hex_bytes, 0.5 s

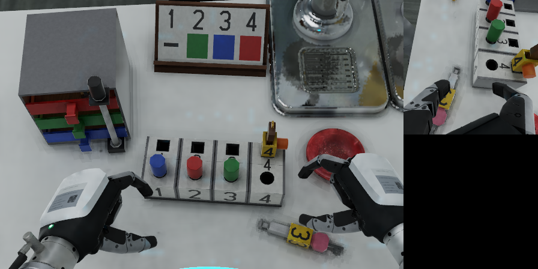R 139 749 303, -74 66 12, 2 -15 99, 55, tips 12 98 172, 9 174 179, -1 112 105, -22 117 102, -41 128 102. L -99 721 263, 76 64 6, -7 0 100, 63, tips 13 97 166, 19 180 178, 17 111 102, 38 117 97, 57 126 93. Camera 843, -2 88 48, 100 3 0

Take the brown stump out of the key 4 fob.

769B467F68869CF97D9CE7FF8567ED7F67997F480080080080080080080080080058EA2996790F65178982280183C7F58067B07FD800800800800800800800800800
